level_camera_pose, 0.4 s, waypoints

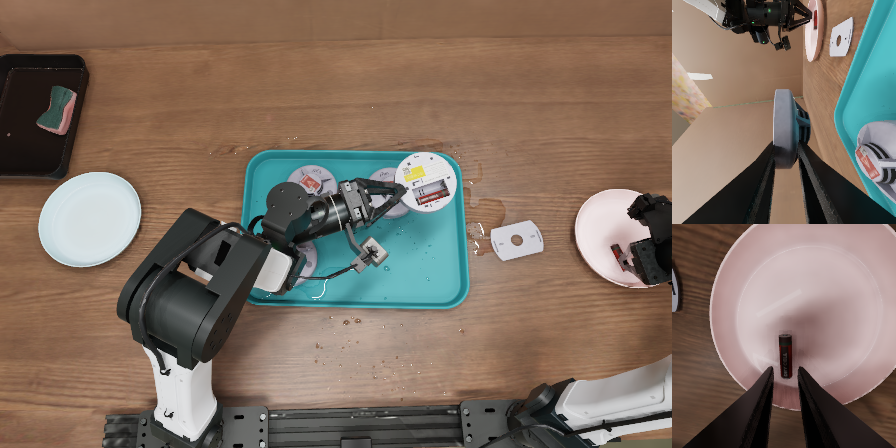R 498 772 201, -6 99 15, 96 2 27, 26. L 89 669 284, 94 1 33, -5 99 12, 23. Camera 809, -1 94 33, 100 1 0
R625693300494599515596502527026 L522667321594501533495599512023

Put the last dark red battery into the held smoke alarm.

R625696300494599515596502529027 L522667321594501533495599512000
